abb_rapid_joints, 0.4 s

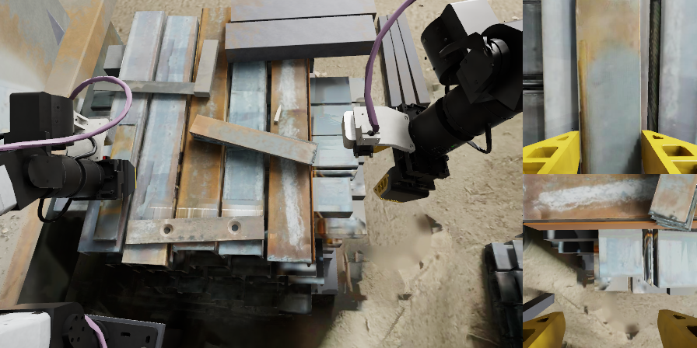R joints 17 96 71 -60 -24 -77, 278 -124 99, -6 41 -91, 100 9 -2, 61. L joints 8 76 31 -23 2 1, 259 311 16, 37 2 -93, 11 -99 2, 39. Camera 52 -2 554, 41 9 -91, 11 -99 -5
T_ROB_R: MoveAbsJ [17.1,95.9,70.5,-60.2,-23.9,-76.9], vmax, fine, tool0;
T_ROB_R: g_MoveTo 60.7;
T_ROB_L: MoveAbsJ [7.9,76.3,31.0,-22.8,1.5,0.6], vmax, fine, tool0;
T_ROB_L: g_MoveTo 39.0;

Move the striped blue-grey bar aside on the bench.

T_ROB_R: g_MoveTo 62.1;
T_ROB_L: MoveAbsJ [8.0,77.3,30.1,-19.1,-0.1,0.4], vmax, fine, tool0;
T_ROB_L: g_MoveTo 0.0;
